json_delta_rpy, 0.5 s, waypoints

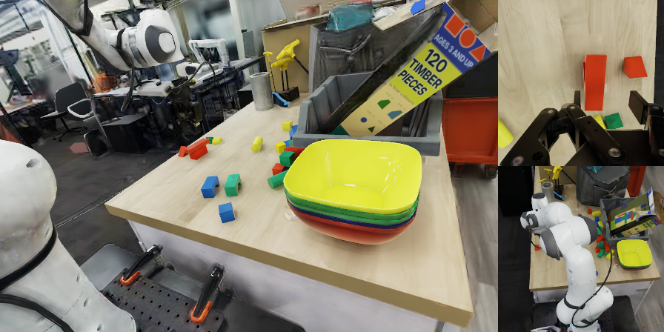R 558 185 95, 0 2 -100, 17 99 2, 61. Camera -24 -416 356, 72 50 -48, 47 -86 -19

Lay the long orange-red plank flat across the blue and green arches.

{"arm": {"position": {"x": 2.7, "y": -0.2, "z": -7.9}, "rotation": {"roll": -1.1, "pitch": 0.1, "yaw": -0.6}}}
